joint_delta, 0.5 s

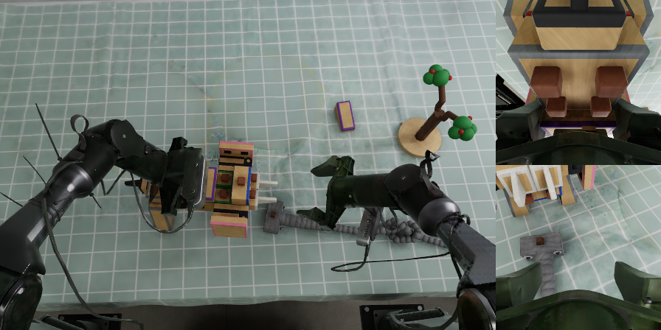R joints 6 85 -35 60 41 73, 260 -146 71, 25 58 -78, 92 -39 0, 85. L joints -22 94 -63 -37 60 93, 264 73 108, -5 -51 -86, 99 -11 0, 63. Camera 3 -12 856, 38 -1 -93, -3 -100 0

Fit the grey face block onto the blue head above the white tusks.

R584492506499491517501 L498518512518497502459
